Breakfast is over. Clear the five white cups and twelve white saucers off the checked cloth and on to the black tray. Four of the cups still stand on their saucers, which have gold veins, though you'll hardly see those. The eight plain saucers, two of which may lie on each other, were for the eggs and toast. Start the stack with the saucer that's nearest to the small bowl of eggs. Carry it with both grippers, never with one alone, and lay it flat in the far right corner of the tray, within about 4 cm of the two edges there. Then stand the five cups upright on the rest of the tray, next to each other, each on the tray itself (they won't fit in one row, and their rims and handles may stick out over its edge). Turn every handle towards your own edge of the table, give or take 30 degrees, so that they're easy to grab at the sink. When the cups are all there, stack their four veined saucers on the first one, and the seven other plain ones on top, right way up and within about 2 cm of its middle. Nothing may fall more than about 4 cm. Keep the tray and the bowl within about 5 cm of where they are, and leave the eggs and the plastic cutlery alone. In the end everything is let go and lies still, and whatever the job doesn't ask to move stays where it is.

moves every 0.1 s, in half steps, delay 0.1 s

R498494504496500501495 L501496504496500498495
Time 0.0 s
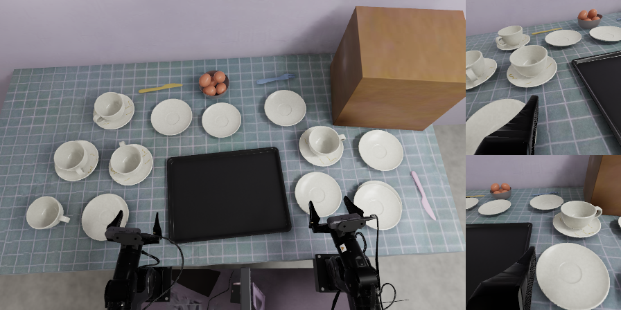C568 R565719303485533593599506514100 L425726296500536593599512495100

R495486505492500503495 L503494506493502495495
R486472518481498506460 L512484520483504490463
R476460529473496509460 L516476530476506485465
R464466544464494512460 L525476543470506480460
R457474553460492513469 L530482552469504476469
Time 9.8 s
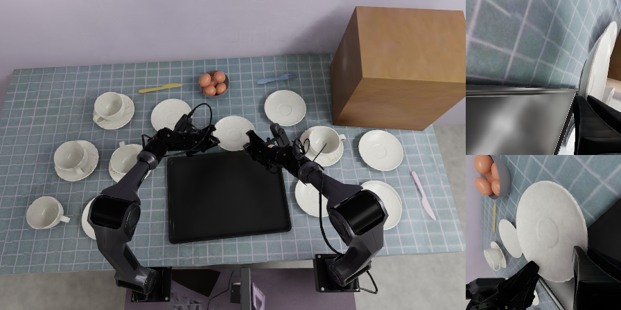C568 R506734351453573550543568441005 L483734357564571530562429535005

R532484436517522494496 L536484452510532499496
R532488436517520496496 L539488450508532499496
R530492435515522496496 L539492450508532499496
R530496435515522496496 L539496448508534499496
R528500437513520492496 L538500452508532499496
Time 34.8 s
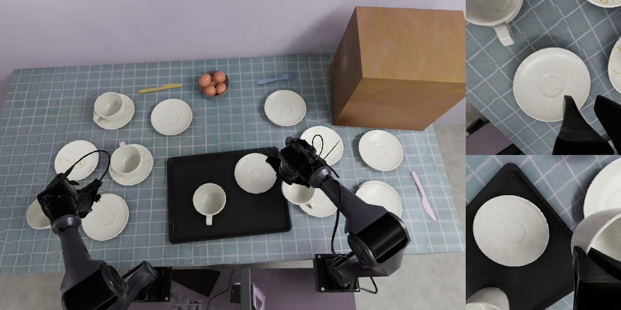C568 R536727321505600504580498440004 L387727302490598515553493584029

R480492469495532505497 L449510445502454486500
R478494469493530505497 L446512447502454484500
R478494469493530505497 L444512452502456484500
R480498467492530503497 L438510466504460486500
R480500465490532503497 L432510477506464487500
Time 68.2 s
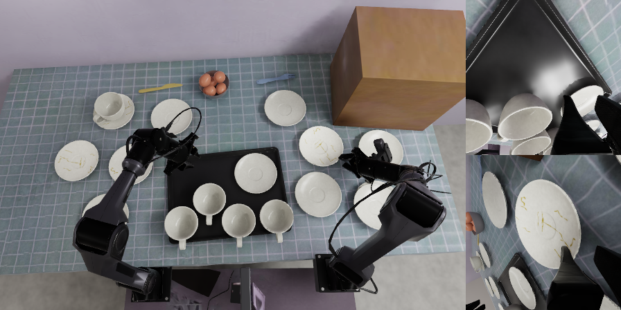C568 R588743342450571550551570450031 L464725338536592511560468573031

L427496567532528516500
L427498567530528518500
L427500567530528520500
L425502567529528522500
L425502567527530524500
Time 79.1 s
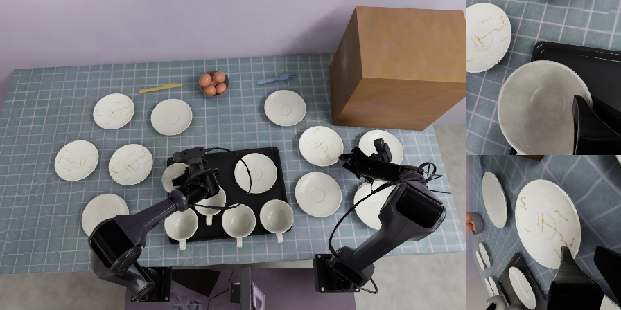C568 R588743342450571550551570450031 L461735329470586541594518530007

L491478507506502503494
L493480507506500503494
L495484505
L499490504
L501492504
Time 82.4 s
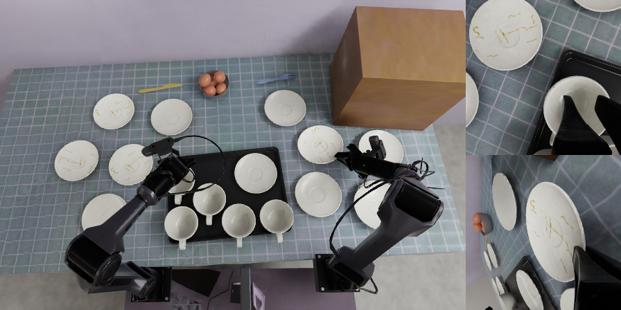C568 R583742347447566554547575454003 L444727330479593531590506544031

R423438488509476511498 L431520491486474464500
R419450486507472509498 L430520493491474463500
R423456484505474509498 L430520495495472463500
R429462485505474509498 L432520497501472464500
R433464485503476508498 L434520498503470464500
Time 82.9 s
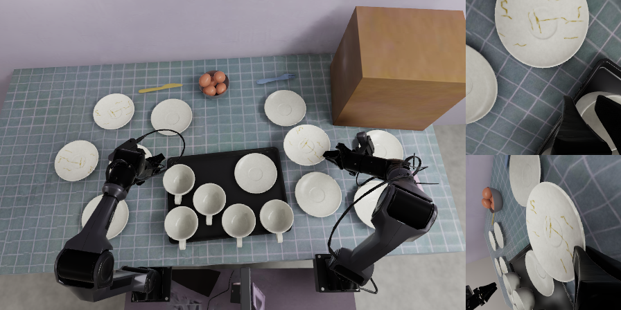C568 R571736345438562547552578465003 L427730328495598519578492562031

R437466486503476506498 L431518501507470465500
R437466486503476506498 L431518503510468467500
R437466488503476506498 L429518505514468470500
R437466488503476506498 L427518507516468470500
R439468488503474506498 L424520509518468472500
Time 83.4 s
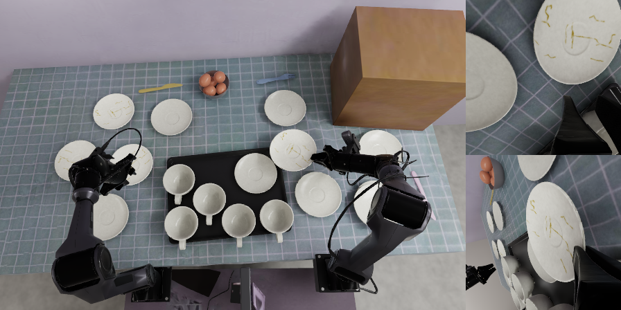C568 R560735342431562536556578472003 L410733326511597523559475577031

R441468490505474507498 L424524509519466474500
R441472490503474506498 L422526508521466478500
R441474488503472506498 L420526508523466481500
R441478488501472508498 L418524508522468483500
R441482486501472508498 L416524508524468485500
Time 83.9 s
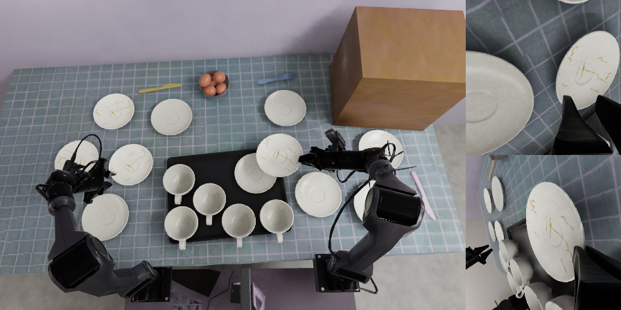C568 R549734339426562525560578482003 L394736326519590539535457583031

R443484487501474508498 L414524507524468487500
R445486487501474506498 L415526505523468491500
R449486487501474506498 L413526503523468493500
R449486487501474506498 L411526501525468495500
R455486488499476506498 L415526501523470497500
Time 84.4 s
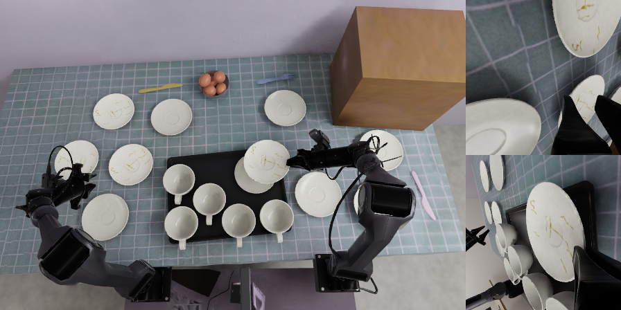C568 R539736337423562512562578492003 L377739327516582555516442580031

R459484489499478506498 L421524500520472499500
R467484492499482506498 L436522498516478500500
R473482492499486506498 L446518499512480502500
R479480493499490508498 L454516498510484501500
R483480494499492508498 L458516499508484501500
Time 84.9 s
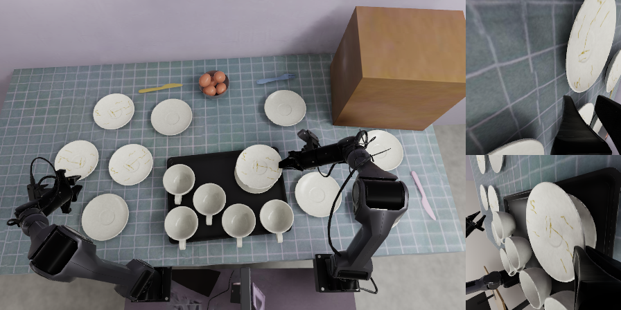C568 R534737336422563503563578498003 L365742326507575566506433574031

R483478494499492508498 L462514497508486501500
R484478496501492506498 L466512498506486501500
R484478496501492506498 L470510498504488501500
R485478494501492506498 L472510498504488501500
R485478494499492506498 L470510498504488501500
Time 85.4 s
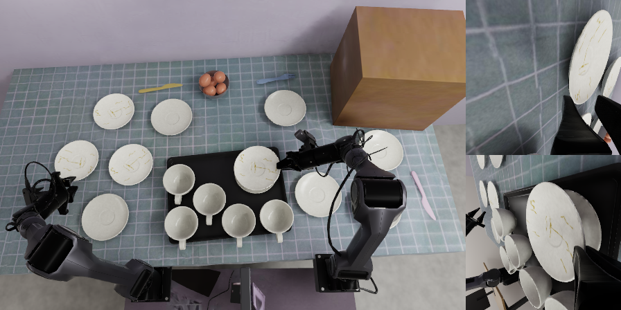C568 R532737335422563501563578500003 L360743326504572569503431572031

R484478496499492506498 L468510498506488501500
R488478497499494508498 L474510499504490501500
R490478497499496508498 L480508499502492500500
R490478497499496508498 L484508500502492500500
R490476497499496508498 L486508498500492500500
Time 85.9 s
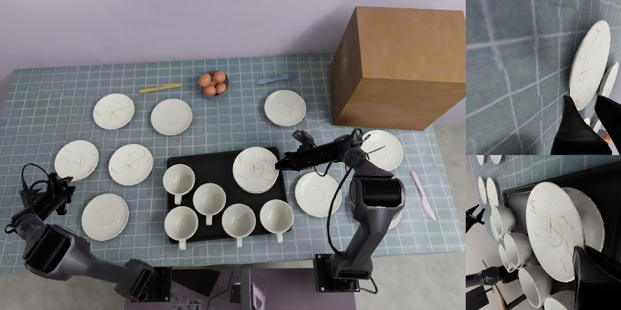C568 R531738335422563499563578501003 L358744326502571571502429571031

R492476497499496508498 L486508498500492500500
R492480497499498506498 L488508498500492500500
R494486499 L490506499
R496490499 L494504499
R498490500 L498504498
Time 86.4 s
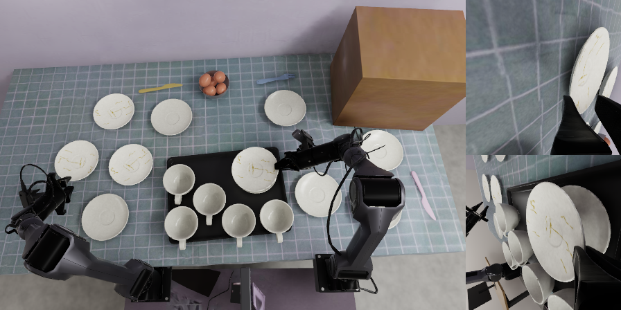C568 R530736334421561497561579501003 L356744326499571571500429571031

R498492500
R498494498
R498496498
R498496498
R498496498
R499498496
R499498496
R497498496
R497498496
R499498496
R499498496
R499498496
R499498496
R499498496
R499498496
R499498496
R500506500500498500498 L499504504
R502514502500496500498 L501508510
R501524504500492500498 L500516518
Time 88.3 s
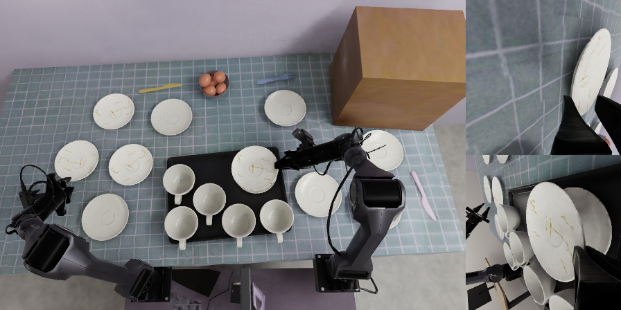C568 R530735335421561498561579502003 L356745326499571571499429571031

R501536506500490500498 L499522526
R501538504500490500498 L500522528
R502536500500492500498 L498520528
R500530498500494500498 L497514522
R500526498 L496510518
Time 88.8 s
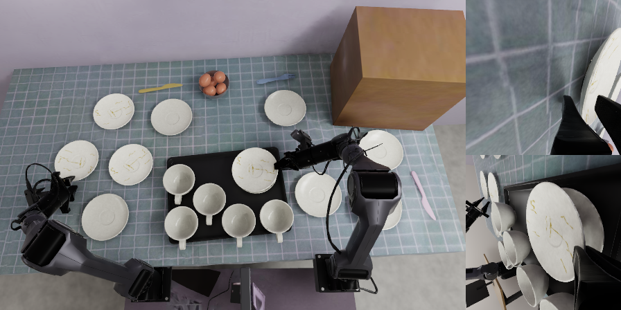C568 R530741336420560495560580504003 L356751329499571570498430571031

R500518500 L496504514502502502489
R502514502 L498500512502502502489
R502516502499500494514 L499498508502502502474
R502518502499498490511 L499496508502502502479
R504526502501500478506 L501498506502502500493
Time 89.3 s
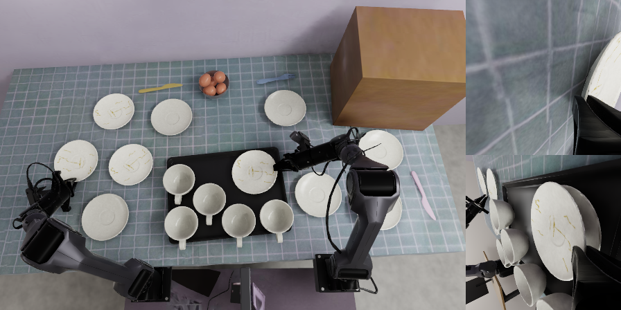C568 R530742335420560493560580505010 L355752330499571571498429571006

R509536505502502468500 L501498504500502500495
R523538511507504461500 L501498504500502500495
R537538523512506457500 L501500504500500500495
R553530531515508464500 L504490502502500500495
R560522536513510473500 L504480502504500499495
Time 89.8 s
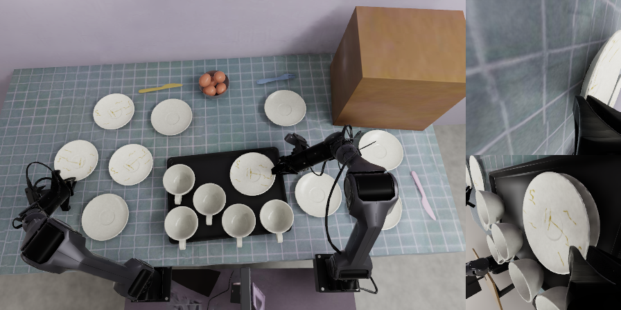C568 R530743331428568488568573506013 L355751331498570571499429570005

R557504540515512480500 L503454506512500500496
R555490541512514481500 L505428509520500499496
R549492546512520481500 L525416509522506499496
R544500552510526481500 L545414510522508499497
R541514558511530479507 L567428509516512498498
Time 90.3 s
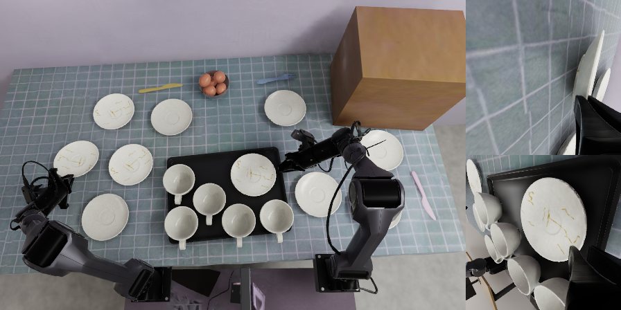C568 R535738333430571491571570505013 L357744332499566575500425566003

R539522559511530479507 L579438510514514498498
R540526564511532479507 L589444513512518500498
R542528566513534479500 L591446512512518500498
R542528568513534479505 L591446512512518500498
R542526568513534479500 L589448511512520500498
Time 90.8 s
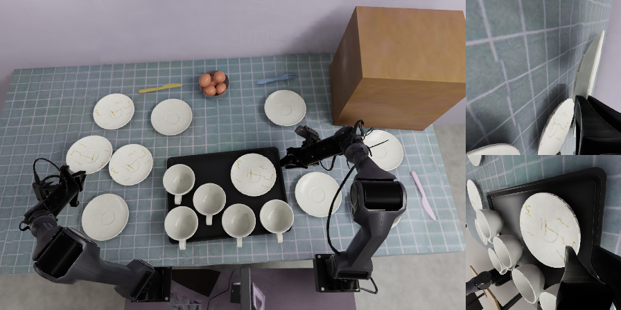C568 R537737337432573497573568496023 L372737332507563578505422562003

R542526568512534481505 L592448510512520498498
R542524570512536481500 L592450510510520497498
R544524570514536482500 L594452508510522497498
R544524570512536481500 L594452506510524497498
R545524570512536481500 L594454504510524497498
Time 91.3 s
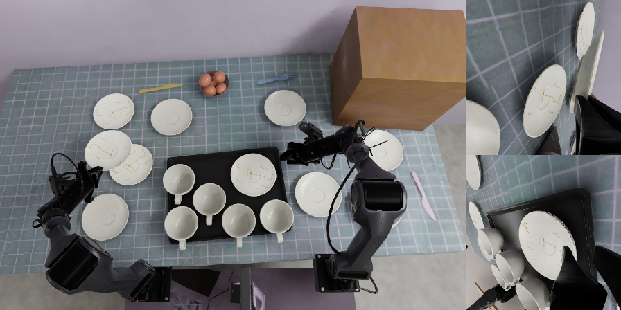C568 R538738342434575505574566485029 L389730334517560578513420558003

R546522568512536481500 L594456504511524495498
R548524569512536481500 L594456504511526495498
R548524569512536481500 L594458504509528495498
R548522569512536481500 L595458502508528497498
R550522569512536481500 L595460500509528495498
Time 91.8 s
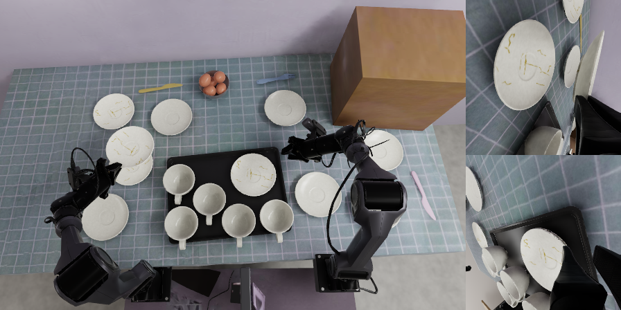C568 R540738347437576514572565475029 L406725335531557576522418553003

R550522569510536481500 L595460500509530495498
R548522569510536483500 L595460500509532495498
R548524569510538483500 L595460498509534495498
R548526567510536483500 L595460498509534495498
R550526567510536483500 L595458500509534495498
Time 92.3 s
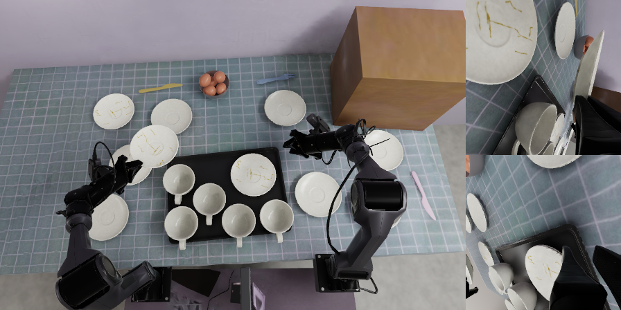C568 R542738353440577523569564465029 L425722335547555569531416546003

R548526565510536483500 L593458502509534495498
R548524565510536483500 L593458500509534495498
R548524565510536483500 L593462500509534495498
R548524565510536485500 L593468498507536495498
R548524563508536485500 L591472497505536495498
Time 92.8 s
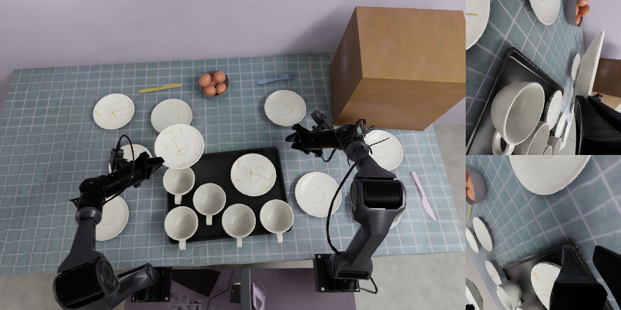C568 R544739359444577531563563456029 L443718335562553558540415534003

R548522563508534485500 L591474497505536495498
R548522563508534485500 L593474498505536495498
R549522561510534483500 L593478498503534494498
R551522561510534483500 L591480497503534494498
R551520561510534485500 L591484497503534494498
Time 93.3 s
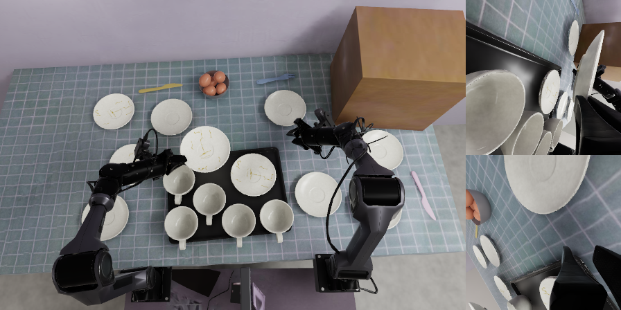C568 R545740364448577537557563447029 L461716335575552542547414523003

R551520559510534485500 L591486497503534494498
R551520559510534485500 L589490495502532496498
R551520557510534485500 L589494495502532496498
R551518555510534485500 L585504495502532496498
R549518555510532485500 L583510496502530496498
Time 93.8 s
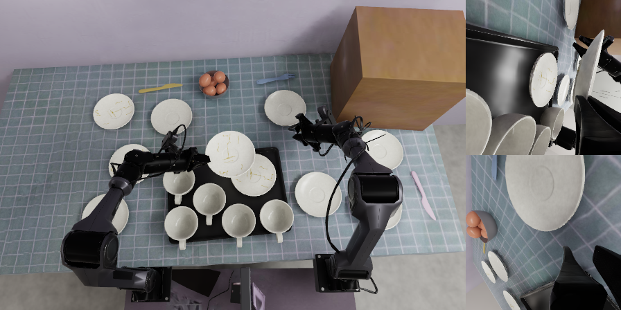C568 R547740369452577543549564441029 L479719335582552524550415513003

R550518553508532485500 L577518496502528498498
R552516553508530485500 L573524497502528498498
R549516545508526483500 L549512498502518498498
R549516541510524483500 L536514499502516498498
R549518541510524481500 L530516500502514498498
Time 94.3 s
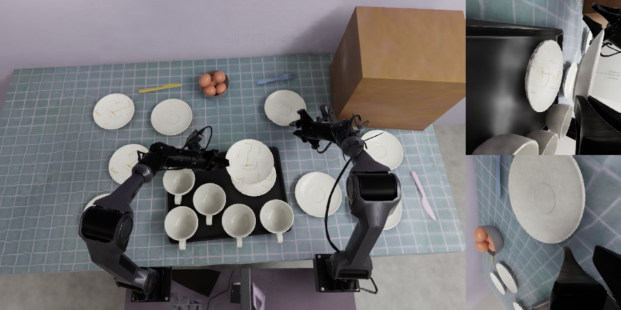C568 R548741373456576547542564436029 L492727335584554508553416505003

R550518539510522483500 L528516502502514496498
R548518536508522483500 L524514499502512496498
R546516534508520483500 L520508499502510496498
R546514534508518483500 L518500498502508496498
R546514534508518481500 L516496498502508496498
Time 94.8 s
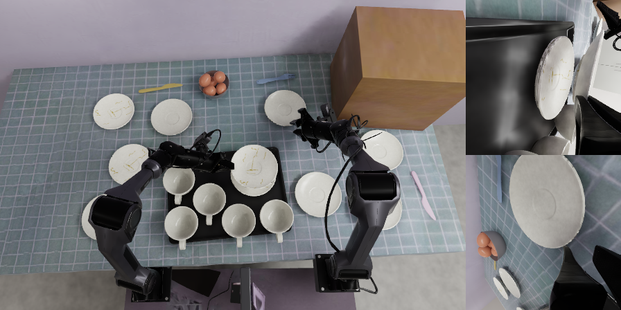C568 R549741374457576549539564434029 L496734335583555502555417502003

R546516532508518481500 L514494500503506494498
R546516532508516481500 L512490500503506494498
R546516532508516481500 L512490500503506494498
R543512530508516483500 L514490500501506494498
R537506527508516487500 L514490498501506494498
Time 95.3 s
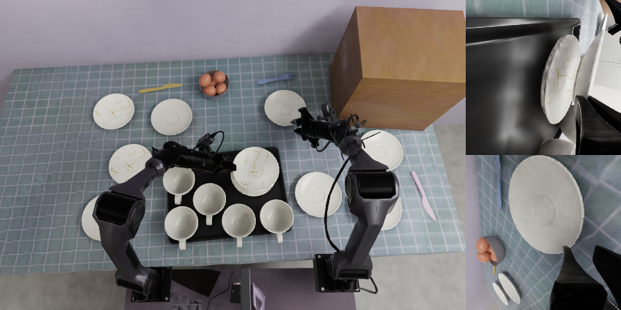C568 R550742376461577551539564433029 L497738335583556500556417501003

R529502522507512491500 L512486498501504494498
R520500517507508493500 L510480497503504494498
R517500512505506495500 L508478499503504494498
R515498512505506495500 L506476499503502494498
R513498512505506495500 L506478499503502494498
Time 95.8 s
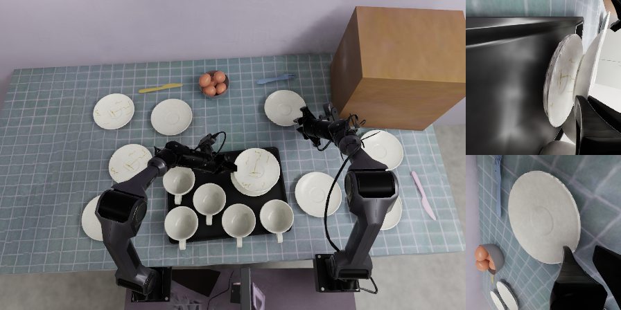C568 R553743378465577553539563433029 L498739335583556498556417500003

R511498509504506497500 L506478497503502494498
R507500505 L506478499503502494498
R504500502 L506480499
L504484501
L502488500
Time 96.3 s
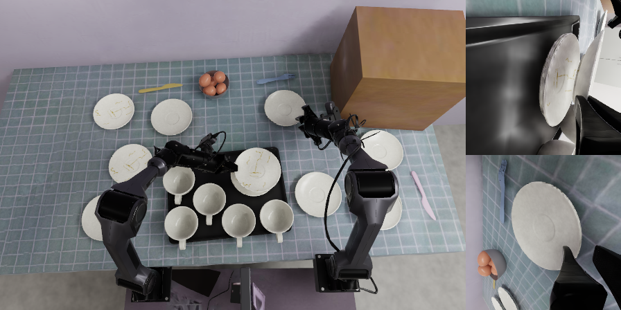C568 R554743379468577556538564434029 L499738334584555498555416499003

L500494500
hold
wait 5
L500506500
L500510500
L500524500
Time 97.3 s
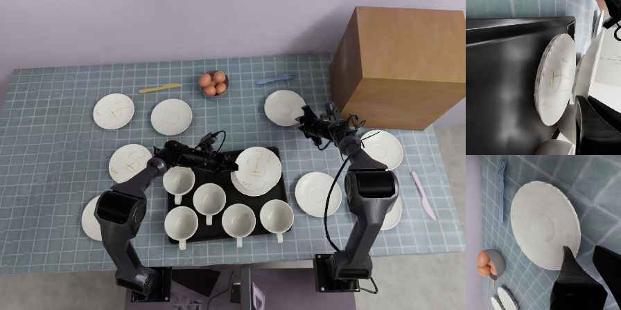C568 R554743379468577556538564434029 L499736334584554498554416498003

L500538500
L500546500
L498550500
L496546501
L496540503
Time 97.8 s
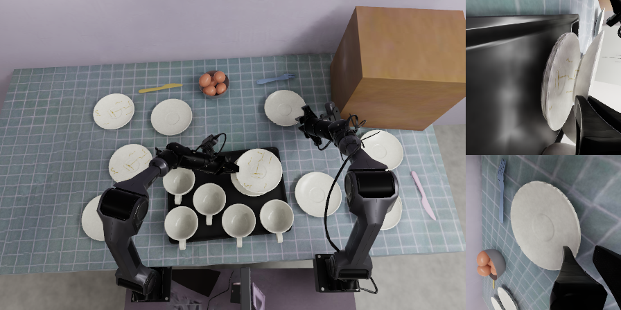C568 R554743379468577556538564434029 L500740334585553498553415497003

L496530503
L494524503496498503498
L494522499497498510514
L494524499496498514512
L494524499497498524507
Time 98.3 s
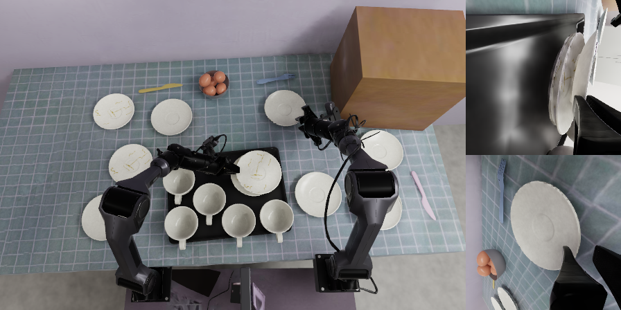C568 R554743379468577556538564434029 L500742334585553497553415498010

L494524499500500532500
L490520503503498539500
L483518506505496541500
L466514510506496533500
L452510512505496523500
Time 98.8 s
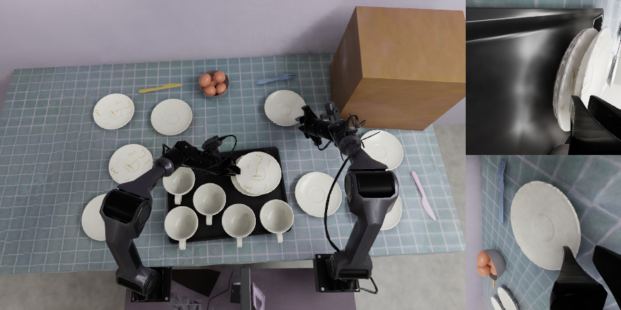C568 R554743379468577556538564434029 L499744333573568496568427497014

L448484514504494515500
L448462514503494508500
L441448517505486505509
L435444522510480503509
L424462529508474503513
